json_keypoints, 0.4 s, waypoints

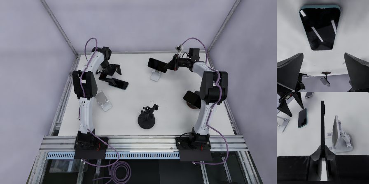R 495 -173 133, 35 91 -23, 80 -42 -44, 7. L 442 180 65, -4 -16 -99, 94 -35 2, 90. Camera -127 5 847, 50 2 -87, 0 -100 -2
{"right": {"points": [453.7, -282.4, 160.9, 484.5, -167.8, 138.9, 506.1, -179.1, 127.0]}, "left": {"points": [446.6, 199.2, 183.3, 493.5, 161.0, 65.9, 390.5, 199.6, 63.8]}}

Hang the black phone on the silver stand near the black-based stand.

{"right": {"points": [453.0, -282.5, 160.2, 485.6, -168.8, 137.3, 501.4, -176.9, 128.3]}, "left": {"points": [444.7, 201.0, 182.8, 490.4, 162.1, 65.2, 387.0, 199.9, 64.1]}}
